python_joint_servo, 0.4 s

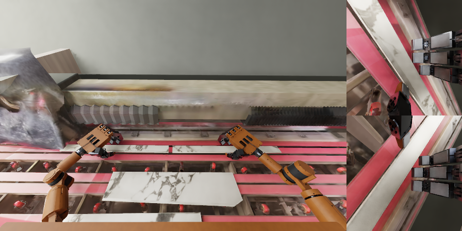R joints 106 -52 -102 -77 -35 -34 64, 549 -366 41, 5 0 -100, -95 30 -5, 33, tips -132 -51 134, -153 -109 124, -111 -122 125, -84 -143 112. L joints -89 -85 -129 76 -106 -76 -67, 556 395 39, 5 -2 -100, 98 22 4, 33, tips -132 57 131, -147 118 120, -105 127 121, -77 148 112. Torso joints 622. Base. Camera 84 1 716, 77 -1 -63, 0 -100 1
right.servo_j([1.848, -0.902, -1.779, -1.344, -0.608, -0.592, 1.119])
right.gripper.move(0.033)
right.move_thumb(-0.132, -0.051, 0.134)
right.move_index(-0.153, -0.109, 0.124)
right.move_middle(-0.111, -0.122, 0.125)
right.move_ring(-0.084, -0.143, 0.112)
left.servo_j([-1.556, -1.490, -2.258, 1.322, -1.850, -1.334, -1.165])
left.gripper.move(0.033)
left.move_thumb(-0.132, 0.057, 0.131)
left.move_index(-0.147, 0.118, 0.120)
left.move_middle(-0.105, 0.127, 0.121)
left.move_ring(-0.077, 0.148, 0.112)
torso.move(0.622)
base.move(0.000, 0.000, 0.000)

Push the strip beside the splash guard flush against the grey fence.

right.servo_j([1.990, -0.972, -1.813, -1.144, -0.635, -0.672, 1.083])
right.gripper.move(0.032)
right.move_index(-0.154, -0.109, 0.124)
left.servo_j([-1.687, -1.456, -2.221, 1.091, -1.846, -1.325, -1.046])
left.gripper.move(0.031)
left.move_thumb(-0.133, 0.058, 0.131)
